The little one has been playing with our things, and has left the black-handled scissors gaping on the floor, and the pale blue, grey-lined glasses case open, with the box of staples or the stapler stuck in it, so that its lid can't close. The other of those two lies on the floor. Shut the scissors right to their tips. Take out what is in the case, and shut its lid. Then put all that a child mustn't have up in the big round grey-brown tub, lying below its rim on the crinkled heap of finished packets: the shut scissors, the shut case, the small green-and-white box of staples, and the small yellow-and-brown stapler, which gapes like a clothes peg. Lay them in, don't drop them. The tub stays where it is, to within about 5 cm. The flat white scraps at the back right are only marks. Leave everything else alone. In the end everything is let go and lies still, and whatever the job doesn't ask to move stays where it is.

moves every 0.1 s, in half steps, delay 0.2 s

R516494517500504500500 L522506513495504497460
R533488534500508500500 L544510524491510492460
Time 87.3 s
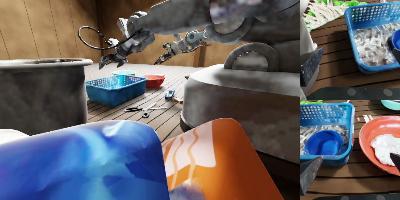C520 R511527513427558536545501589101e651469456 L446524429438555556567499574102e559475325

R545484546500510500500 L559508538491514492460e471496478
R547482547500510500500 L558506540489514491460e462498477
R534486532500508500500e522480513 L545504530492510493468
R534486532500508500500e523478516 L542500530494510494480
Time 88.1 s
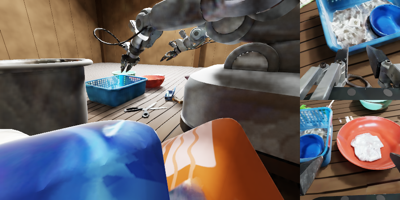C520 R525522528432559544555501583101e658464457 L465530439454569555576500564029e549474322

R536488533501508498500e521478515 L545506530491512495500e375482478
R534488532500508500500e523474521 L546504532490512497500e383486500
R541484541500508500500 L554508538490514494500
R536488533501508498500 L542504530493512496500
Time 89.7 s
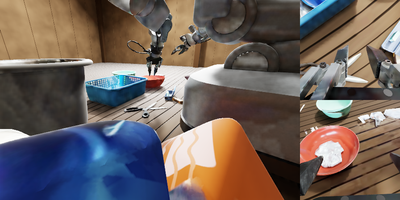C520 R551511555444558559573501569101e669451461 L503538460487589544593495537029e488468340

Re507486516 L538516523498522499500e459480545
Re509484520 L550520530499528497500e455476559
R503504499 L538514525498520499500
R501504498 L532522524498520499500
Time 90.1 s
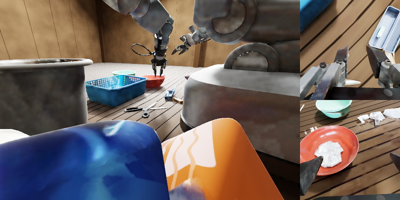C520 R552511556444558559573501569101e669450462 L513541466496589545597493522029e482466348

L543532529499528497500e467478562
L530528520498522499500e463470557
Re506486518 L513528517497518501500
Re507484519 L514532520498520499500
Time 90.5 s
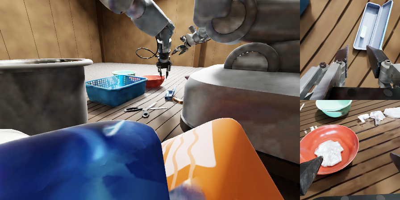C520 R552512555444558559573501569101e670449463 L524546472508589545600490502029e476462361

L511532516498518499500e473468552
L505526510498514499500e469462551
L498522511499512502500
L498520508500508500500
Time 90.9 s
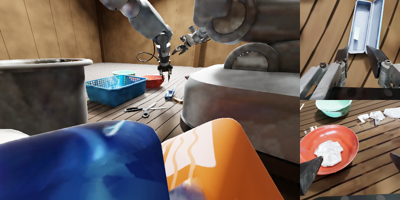C520 R552512556444558559573501569101e671447465 L528551476515589542599488489029e471458370

L501516505500506500500e484472535
L500514504500506500500e479464543
Re504490512 L499512506499508502500
Re504490512 L497516505499508502500
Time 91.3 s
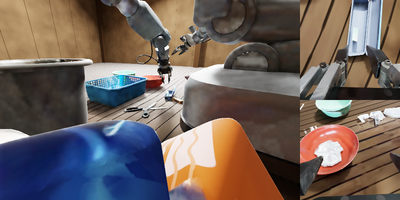C520 R552512555444558559573501569101e671447465 L529555477518589541598487484029e468454376

L501512505500506500500e490476532
L496506502e490478524
L493502500
hold
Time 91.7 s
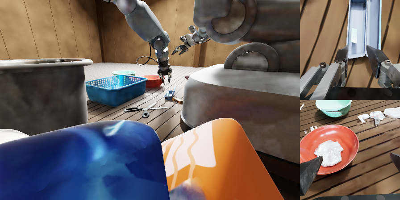C520 R552512555444558559573501569101e671446467 L530557478520589540597487479029e466449383

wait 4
L505526515500504500500
L511548525500506500500
L506542518
L503538511
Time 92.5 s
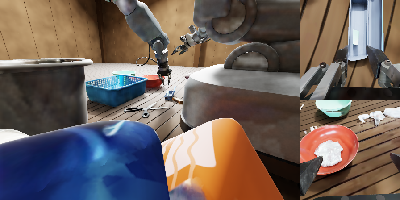C520 R552512555444558559573501569101e671446467 L530560481521589540596488477029e467449386

L506536513e515506530
L512534512e516506528
L505528508
L502522508
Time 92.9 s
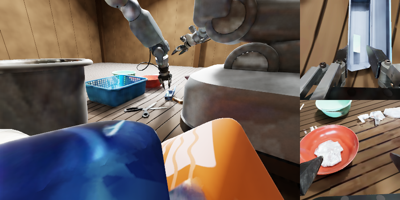C520 R552512555444558559573501569101e671446467 L532568484521589540596487476029e471451391

L505514503
L505512503
L504512505
L507514504
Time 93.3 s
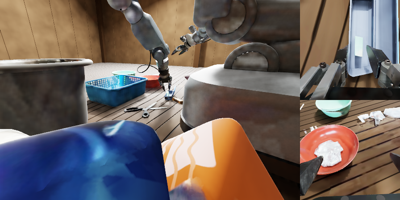C520 R552512555444558559573501569101e671446467 L532571485521589540596488476029e473453394

L507514504
L507514504
L503510502
L503504499
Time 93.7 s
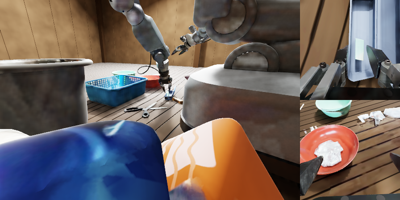C520 R552512555444558559573501569101e671446467 L532573486521589540596488476029e474454395

L504502498
L505500499
L505500499
L504500498
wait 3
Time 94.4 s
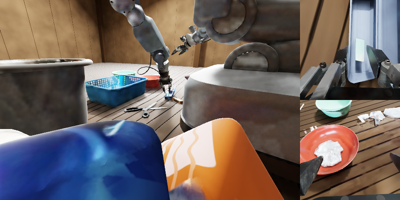C520 R552512555444558559573501569101e671446467 L532574487521589540596488476029e475454396

hold
hold
L500500500500502500472
L500500500500502500472
L499500502500500500483
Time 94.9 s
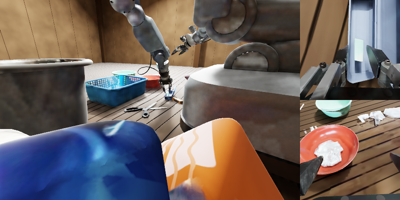C520 R552512555444558559573501569101e671446467 L533574487521589540596488476023e475454396

L496500502500500500488
L497500501500500500488
L497500501500500500488
hold
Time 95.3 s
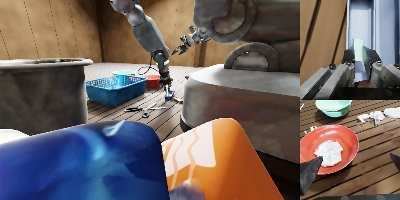C520 R552512555444558559573501569101e671446467 L533574486522589540596487476013e474454395

hold
L496468502499498502490
L492436502499496502490
L481404500501492503490
L467392489500488504490
L449398476499486506490
L436410466499482509490
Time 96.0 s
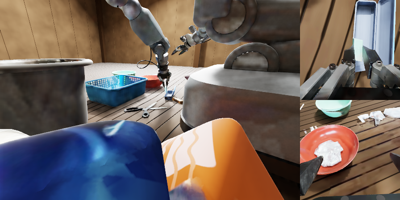C520 R552512555444558559573501569101e671446467 L528562485517591539598490482013e469449392

L429422459499480509490e455442454
L432422459498482508490e457432462
L423422458497482510490
L422426455497480510490
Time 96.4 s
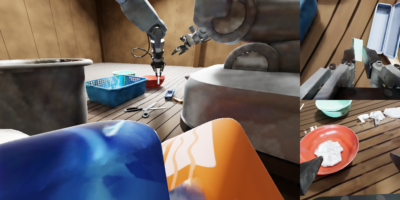C520 R552512555444558559573501569101e671446467 L513545477505592538600496496013e460440381

L422428455498480511490e470432456
L424428456498482511490e472422462
L417432452497482510490
L415436451497480510490
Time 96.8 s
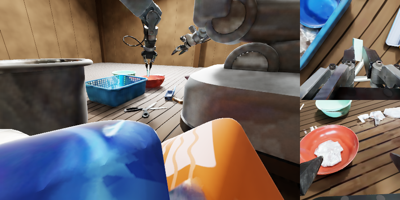C520 R552512555444558559573501569101e671446467 L496531468493593535599504512013e454427372

L428446461497482510490
L445456471499486509490e490446478
L449462472499486506490e493444481
L461474476499490506490
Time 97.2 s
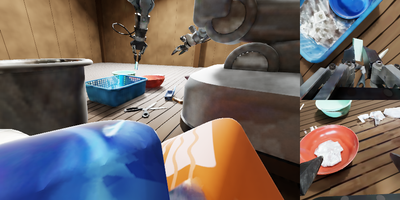C520 R552512555444558559573501569101e671446467 L480521459482594530597510524013e451418363

L460476478499490506490
L454474468496486507490e499464483
L442468465497484510490e498458480
L461476479499490506490
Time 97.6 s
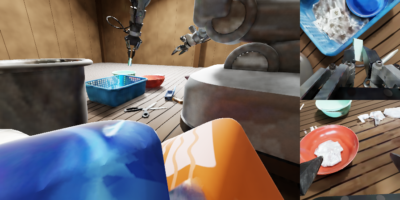C520 R552512555444558559573501569101e671446467 L470514453475593527593515534013e450409359

L462480475497488505490
L451476468498484508490
L441470467498484508490
L462480477498490503490e502470489
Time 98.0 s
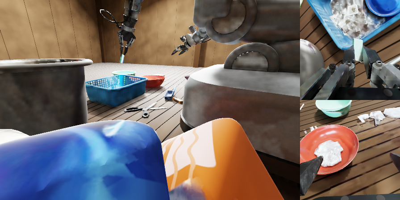C520 R552512555444558559573501569101e671446467 L460509447468592522588521542013e450403355

L458480477499488506490e501468491
L449478469498486508490
L438476463497484510490
L457484474497488505490
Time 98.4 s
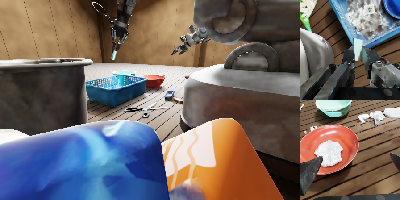C520 R552512555444558559573501569101e671446467 L451505441462591517583525550013e451398351

L459484475497488505490
L447478468498484508490
L437474462497482510490
L457482474499488506490e503472495
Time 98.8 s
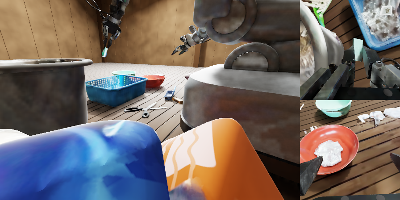C520 R552512555444558559573501569101e671446467 L443501436458590512577529556013e451396348

L457482474499488506490e504470498
L453480469496486507490
L450480470496486507490
L461484476499490506490
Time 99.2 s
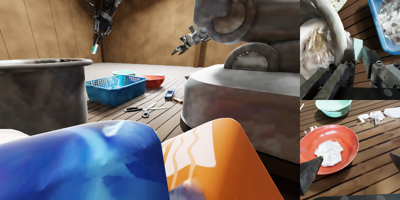C520 R552512555444558559573501569101e671446467 L431497429452587505569535564013e452392345

L473490483498492503490
L478492487499494502490e502478504
L478492489499496502490e501474505
L479492488498496503490
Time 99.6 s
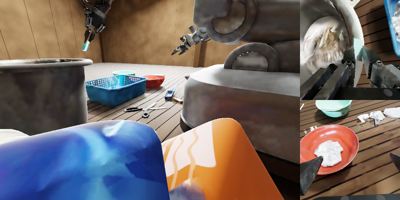C520 R552512555444558559573501569101e671446467 L425494425449586500563538568013e453390344

L486494492499496502490
L489494491499496502490
L486494492501496503490e500482507
L487496490499496502490e502478508
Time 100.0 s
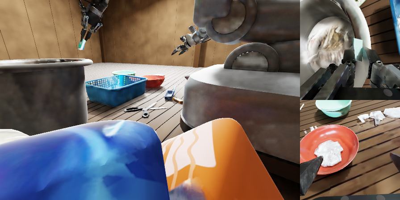C520 R552512555444558559573501569101e671446467 L421493423448585498561539569013e453387344

L488494493499496502490
L493496496
hold
hold
